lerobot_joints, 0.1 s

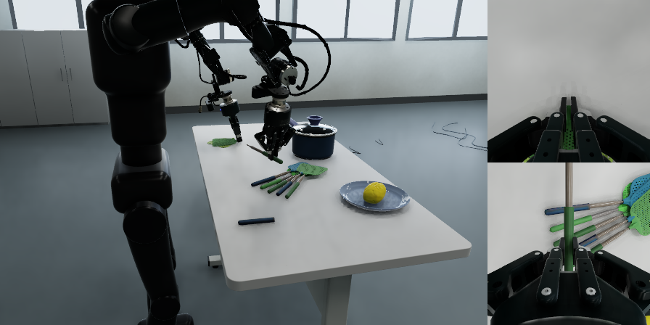R joints 103 -12 -50 72 -113 -3 37, 376 -121 113, -1 25 -97, 95 31 7, 13. L joints -70 41 32 -74 -129 19 -13, 366 375 18, 28 -1 -96, -6 -100 -1, 8. Camera 69 -1220 509, 18 92 -35, 98 -19 0
{"right_j1.pos": 103.2, "right_j2.pos": -11.8, "right_j3.pos": -49.9, "right_j4.pos": 71.9, "right_j5.pos": -112.9, "right_j6.pos": -3.2, "right_j7.pos": 37.0, "right_grip.pos": 15, "left_j1.pos": -70.3, "left_j2.pos": 41.0, "left_j3.pos": 32.2, "left_j4.pos": -73.9, "left_j5.pos": -129.3, "left_j6.pos": 18.7, "left_j7.pos": -13.0, "left_grip.pos": 9}

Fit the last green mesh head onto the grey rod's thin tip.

{"right_j1.pos": 103.2, "right_j2.pos": -11.8, "right_j3.pos": -49.9, "right_j4.pos": 71.9, "right_j5.pos": -112.9, "right_j6.pos": -3.2, "right_j7.pos": 37.0, "right_grip.pos": 0, "left_j1.pos": -71.9, "left_j2.pos": 42.7, "left_j3.pos": 32.2, "left_j4.pos": -76.2, "left_j5.pos": -129.5, "left_j6.pos": 19.5, "left_j7.pos": -14.0, "left_grip.pos": 0}
